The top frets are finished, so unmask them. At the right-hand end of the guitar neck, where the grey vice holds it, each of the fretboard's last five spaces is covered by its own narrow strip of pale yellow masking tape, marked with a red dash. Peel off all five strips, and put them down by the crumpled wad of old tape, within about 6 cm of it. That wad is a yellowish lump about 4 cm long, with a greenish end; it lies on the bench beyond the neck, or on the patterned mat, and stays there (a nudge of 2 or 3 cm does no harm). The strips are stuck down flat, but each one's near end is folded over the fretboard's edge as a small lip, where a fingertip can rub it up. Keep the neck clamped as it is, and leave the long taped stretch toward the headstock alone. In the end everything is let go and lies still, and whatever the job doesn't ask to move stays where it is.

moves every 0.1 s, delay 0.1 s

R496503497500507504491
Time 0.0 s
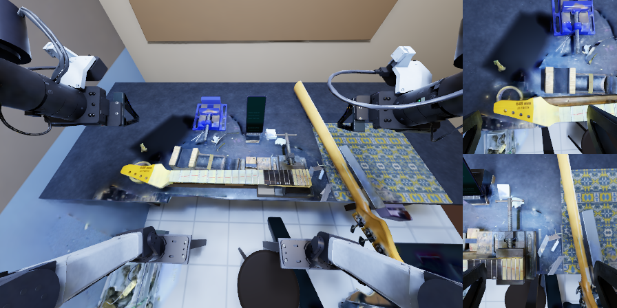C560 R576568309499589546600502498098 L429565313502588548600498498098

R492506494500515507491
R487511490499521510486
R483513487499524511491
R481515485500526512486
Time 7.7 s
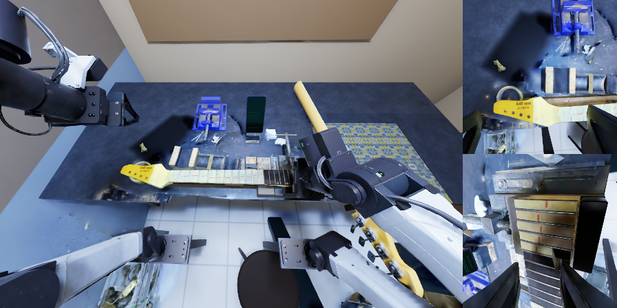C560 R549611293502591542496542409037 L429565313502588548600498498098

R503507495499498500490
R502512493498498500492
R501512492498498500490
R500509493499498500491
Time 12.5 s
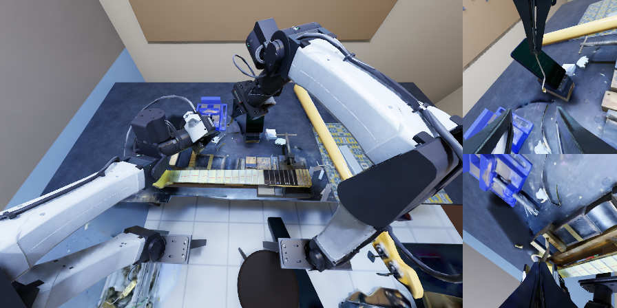C560 R500586335450585519546544423003 L486593329573526563550542424041

R491500496498494503500 L504493501503502499500
R493500495498495503500 L503493501503502499500
R493500496499496502500 L503493501503502499500
R493500496499496502500 L503493501503502499500
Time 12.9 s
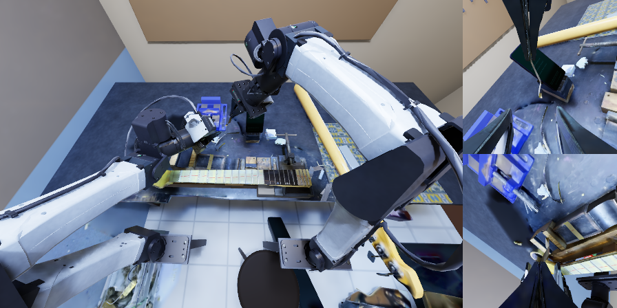C560 R499586335448584517548544424003 L487592329574526563550542424041

R494500497499497502500 L503493501503501499500
R496500499 L503494500
L502495500
L501497500
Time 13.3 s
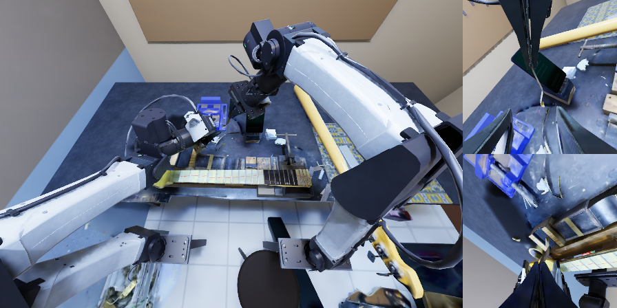C560 R498586334447583514549544425003 L487591329574524563549544425041

L500498500
hold
hold
L506502505
L511504508
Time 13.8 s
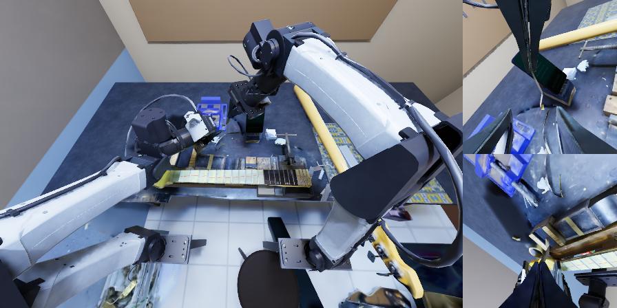C560 R497586334446583514549545425003 L488591329574523563549544425041

L513505510
L510503512
L506499513501497499500
L505497513501497499500
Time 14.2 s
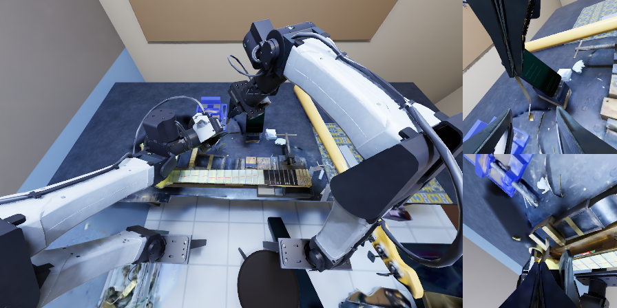C560 R497586334446583514549545425003 L492594330576525560547544423041

L504498512501497499500
L504498510501497499500
L504500510500497500495
L504500510500496500495
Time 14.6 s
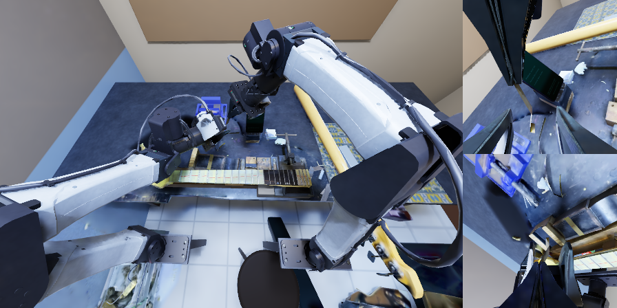C560 R497586334446583514549545425003 L495595332576524560546544423040

L502499509500496499490
L500499507500496499490
L498499507500497499490
L498499506500497500490
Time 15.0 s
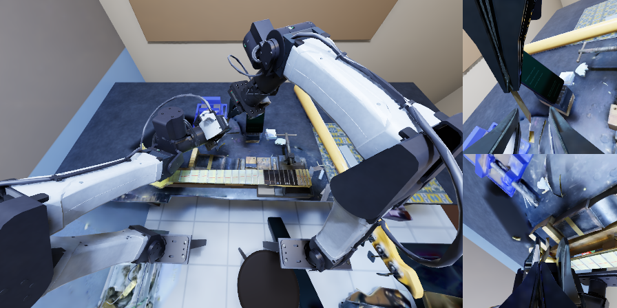C560 R497586334446583514549545425003 L496595333576524560547544423027

L498499505499497500490
L497499505499497500490
L498499504499497500491
L498501503499498500493
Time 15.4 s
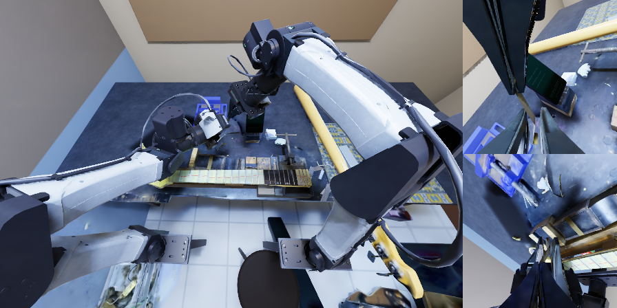C560 R497586334446583514549545425003 L496594334576523561548545424012

L499502501499499500495
L500502500499500500495
hold
L500502499
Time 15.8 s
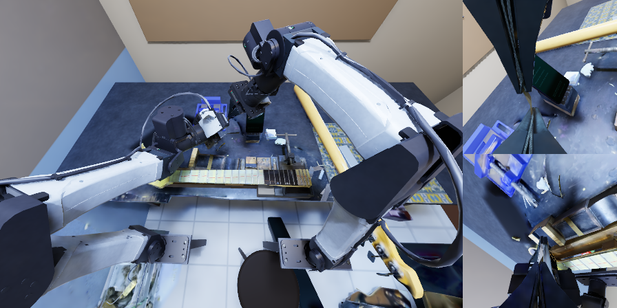C560 R497586334446583514549544425003 L495594335574523563549544425000

L500502499
L500502499
L500502499499500500505
L500502499
L500502499
L500502499
L500502499
L500502499
L500502499
L500502499
L500502499
L500502500
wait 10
R500499500500500500535
R500499500500500500535
R500500499500500500521
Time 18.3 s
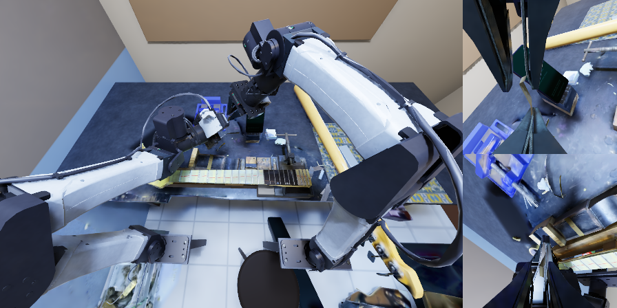C560 R497586334446583515549545425026 L495595335574525562549543424001

R501502498 L500494500
R501502497 L500493500503501499500
R502502497 L500493500503501499500
R507503497 L490492495498494499500
R513503497 L481491491494488498500
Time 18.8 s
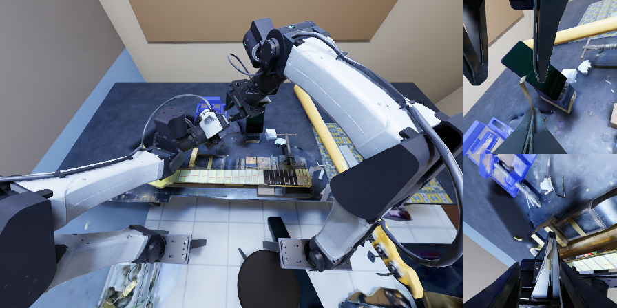C560 R497586335446583515549546426037 L495596335574526562549542424001

R520505492499503497500 L466493490489482497500
R527505488500507496500 L456498491486479496500
R521499488501506497500 L464507495486483498500
R522493487504507497500 L459515499484482498500
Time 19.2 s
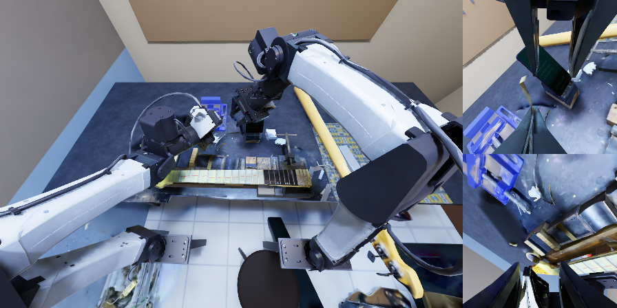C560 R502590332449585514547541422037 L488591332567527570560537429001

R524494487505509497500 L457518500483482498500
R523499486503509496500 L461515500485484498500
R525499486503510496500 L459512500486484498500
R526500486504511496500 L457511501485483497500
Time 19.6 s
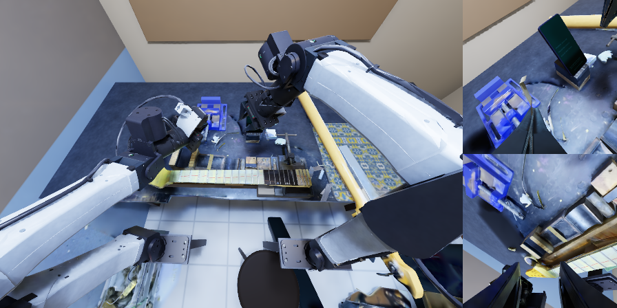C560 R508589327453586519543541419037 L476594333555536575571527435001

R523502486503510496500 L462507501488485498500
R525501485503510495500 L461503503489484497500
R525501485503511495500 L460499505489484497500
R523503486502510495500 L464496506491485497500
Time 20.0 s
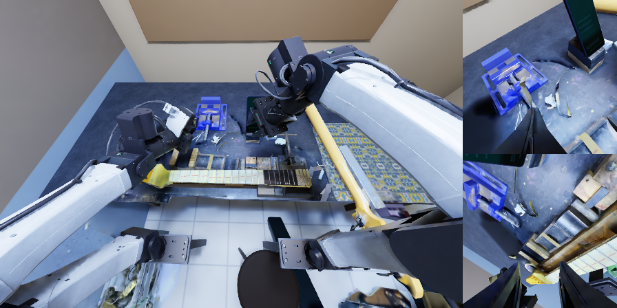C560 R515590322458587524537541417037 L465599333544546577581517443001

R525503483502511495500 L462497507490484498500
R526503482503511495500 L461502507489484497500
R523504483502510495500 L464504506490485498500
R525503483502511495500 L461508506488484498500
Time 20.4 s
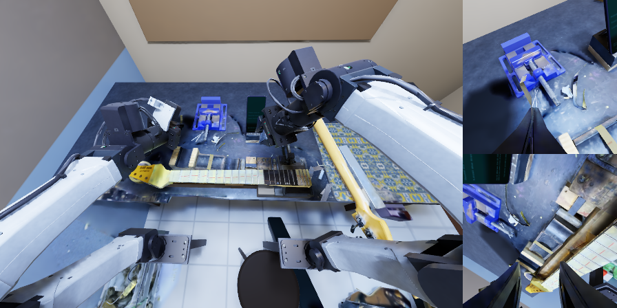C560 R521591316464589529531540414037 L453598336533552579589511455001

R526505482502511495500 L460510506487484497500
R523507483501510495500 L464506507489485498500
R525507481502511494500 L462508507488484498500
R526507481502512494500 L461510506487483497500
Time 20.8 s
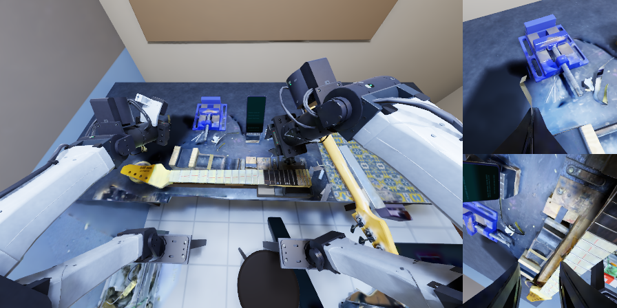C560 R527592311470590533524541412037 L442601339523560577595505468001

R523508482501510494500 L464509505489485498500
R524508481501511494500 L462513504488484498500
R526510480501511494500 L462516504487483497500
R524512481500510494500 L466513504489485498500
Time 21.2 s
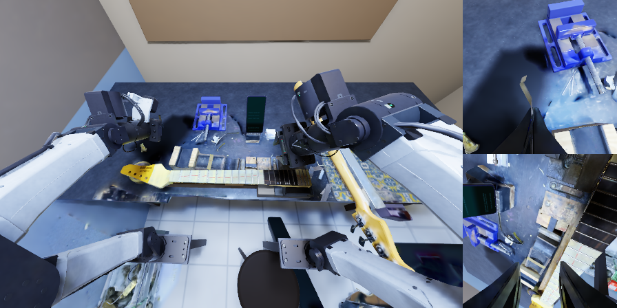C560 R533594305477590537517542411037 L432605341514568572598500481001

R525512480500511494500 L464517504489483498500
R527514480500512493500 L464520503488483498500
R525515481500511493500 L468517503489485498500
R526516481500511493500 L467522503488483498500
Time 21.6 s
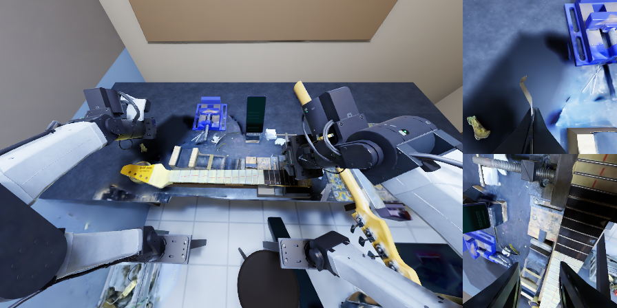C560 R539597299484590540511542410037 L422611343506576565600496496001

R527518481500512493500 L467525502488482498500
R523518483499510493500 L472522502490484499500
R523521484500511493500 L472528500488483499500
R523524486500512493500 L473531499488481499500
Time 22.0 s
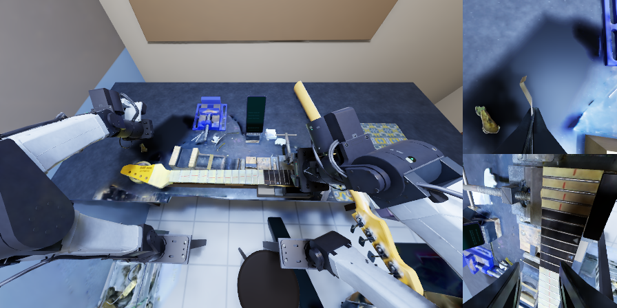C560 R545601294492591541504542409037 L415619345499583556599495510001

R520523487500511493500 L476526500489483499500
R517520492501508495500 L478528498489483499500
R513517496502504496500 L481525497489483499500
R511518497501502497500 L483523498490483499500
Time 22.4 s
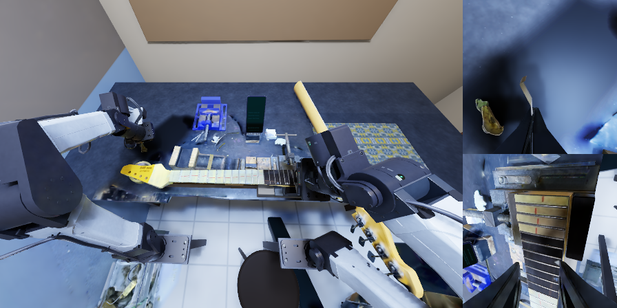C560 R549608290499591541498541409037 L410628345493588546597495524001

R509513498501501498500 L486518496492487500500
R507511500 L489515495491487500500
R505511500 L490513495491487500500
R504511499 L491513496491487500500
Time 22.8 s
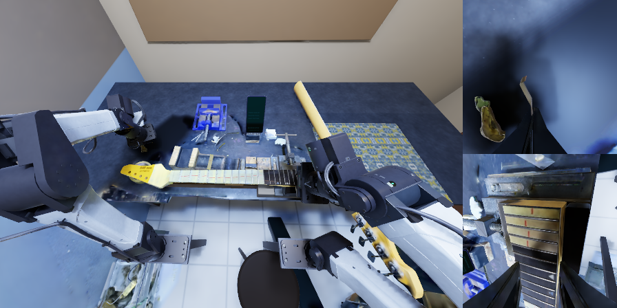C560 R551612290500591541496541409037 L407633346489591539593496536001

R504510499 L492514494491488500500
R503509499 L494513492491490500500
R503508499 L496512494493493500500
R503509498 L496512494495495500500
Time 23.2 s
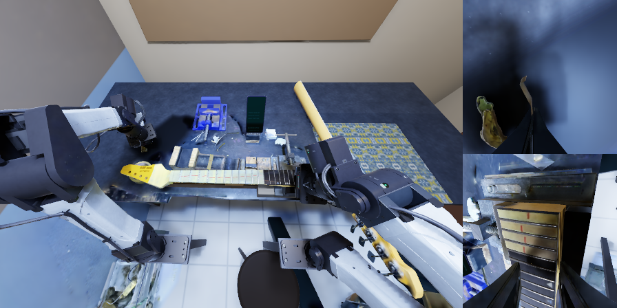C560 R551614290500591542496542409037 L405637346487593533589497545001

R503508498 L497512495496496501500
R503507498 L497510495496497501500
R503505498 L497508495496498501500
R503504498 L497507495496498501500
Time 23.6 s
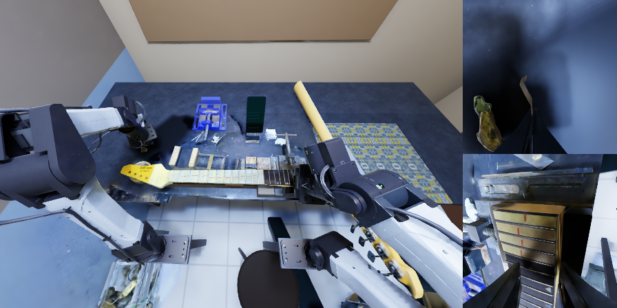C560 R551615290500591542496542409037 L405638345486594531589497546001

R504504497 L497506496497498501500
R504505497 L497506496497498501500
R503504497 L497506496497498501500
R502502498 L497505496497498501500
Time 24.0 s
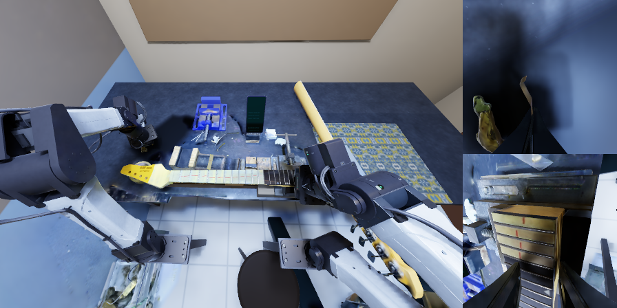C560 R551616290500591542497542409037 L405639345486594531588498547001

L498503497
L499500498
hold
hold
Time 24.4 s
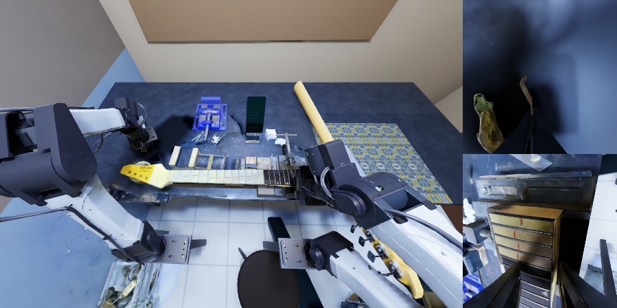C560 R552616290500591542498542409037 L404640344485595528588500548001

hold
hold
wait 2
R500499506 L500499500500501500517
R501499513 L500498501500501500517
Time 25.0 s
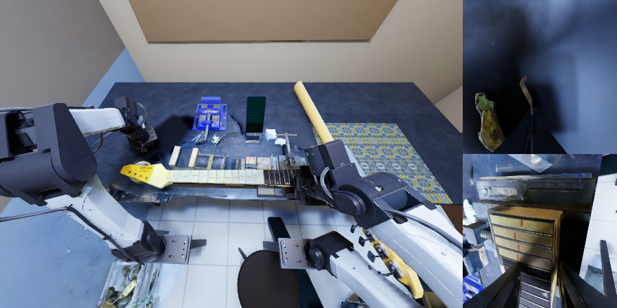C560 R552616290501591542498542409037 L404640344485595528587500548003

R500497513 L500496501500501500511
R498493512 L501494501
R495488510503499501500 L501490499
R496485508503500502500 L502486499
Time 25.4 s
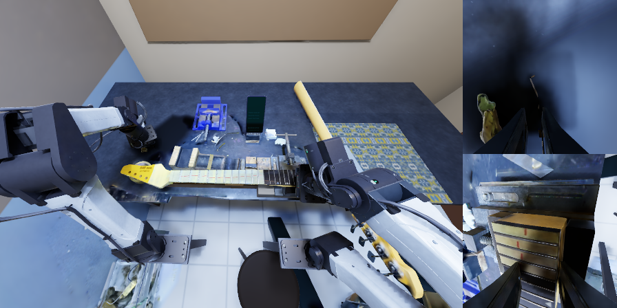C560 R553617291503592540497540409037 L404639344485595528588500548017

R496482508503500502500 L503478499504505501500
R496480507504500502500 L504471500508510502500
R496480507503500502500 L506462500511513502505
R497479506503500502500 L509457499513516502505
